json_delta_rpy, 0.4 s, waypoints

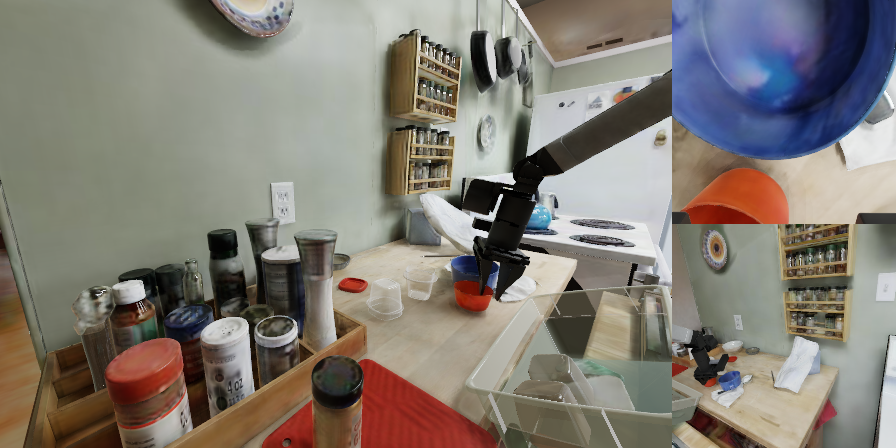R 296 130 42, 20 8 -98, -84 -50 -21, 27. Camera 130 688 289, 74 -64 -20, -66 -75 -1

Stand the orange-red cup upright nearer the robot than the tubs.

{"arm": {"position": {"x": -4.6, "y": 8.7, "z": 54.4}, "rotation": {"roll": 2.8, "pitch": -10.1, "yaw": 1.9}, "grip": 0.35}}
